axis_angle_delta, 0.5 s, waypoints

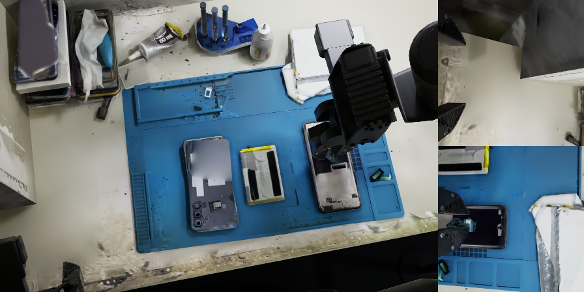R 354 -195 44, -1 -1 -100, -2 -100 1, 19. L 237 285 56, 48 17 -86, 12 -98 -13, 80. Camera 151 29 852, 28 -5 -96, -19 -98 0

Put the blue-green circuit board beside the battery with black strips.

right position: -1.1 4.6 -0.3; rotation: 0.57 -0.62 -0.55 1.1; gripper: 1.3
left position: 0.0 0.0 0.0; rotation: 0.73 0.43 0.53 0.1; gripper: 7.9
